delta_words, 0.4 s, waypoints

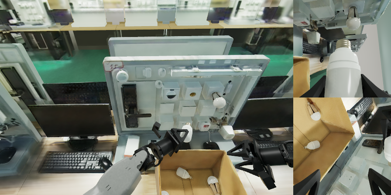R 331 532 272, -70 68 24, -55 -72 42, 66. L 160 522 376, 82 10 56, 16 -99 -6, 47. Base. Camera 980, 0 64 77, 100 0 0

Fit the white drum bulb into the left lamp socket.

R right 44 down 8 near 5 cw 1 tipright 1 open 1 L right 24 up 12 away 34 tipaway 1 ccw 7 close 15 B500500500
